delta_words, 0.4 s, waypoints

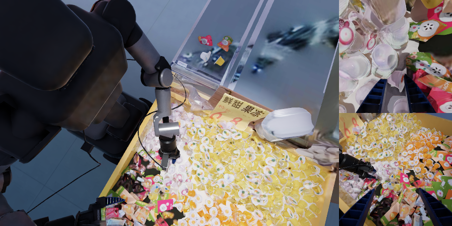R -177 716 -180, 75 65 11, 14 1 -99, 86. L 2 1061 6, 5 82 -57, -99 13 10, 31. Camera 1081, 0 96 28, 100 0 0

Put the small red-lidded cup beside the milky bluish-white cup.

R right 0 open 1 L up 91 away 47 tipaway 2 ccw 6 tipleft 5 close 31
